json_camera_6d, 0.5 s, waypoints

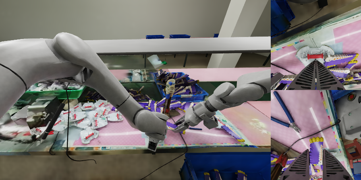R 246 228 663, -40 62 67, -43 52 -74, 45. L 132 253 684, 17 38 91, -94 -23 27, 0. Base. Camera 618, -2 -84 -54
{"right": {"position": [0.246, 0.228, 0.663], "rotation": [0.807, 0.587, -0.060, -0.432, 0.519, -0.738], "gripper": 0.045}, "left": {"position": [0.132, 0.253, 0.684], "rotation": [-0.307, 0.899, -0.313, -0.936, -0.226, 0.270], "gripper": 0.000}, "base": [0.000, 0.000, 0.000]}

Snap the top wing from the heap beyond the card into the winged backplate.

{"right": {"position": [0.241, 0.245, 0.653], "rotation": [0.844, 0.537, 0.022, -0.331, 0.551, -0.766], "gripper": 0.000}, "left": {"position": [0.131, 0.258, 0.684], "rotation": [-0.310, 0.894, -0.324, -0.936, -0.226, 0.271], "gripper": 0.000}, "base": [0.000, 0.000, 0.000]}
